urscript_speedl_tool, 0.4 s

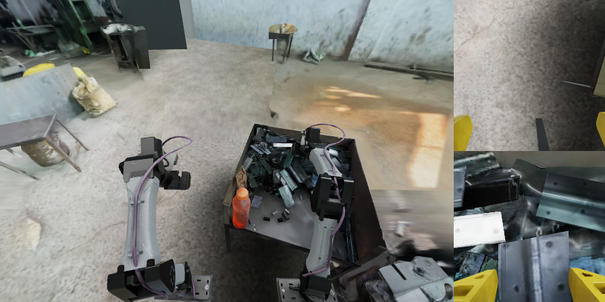R 387 699 693, 12 70 70, 99 0 -17, 53. L -219 551 386, 1 90 44, 100 0 -2, 94. Camera 845, -2 71 71, 100 2 0

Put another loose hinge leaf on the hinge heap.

speedl(in_tool([-0.019, -0.002, 0.024, -0.01, -0.04, 0.00]), a=5) # right
rq_move(224) # right
speedl(in_tool([0.000, 0.000, 0.000, 0.00, 0.00, 0.00]), a=5) # left
rq_move(0) # left
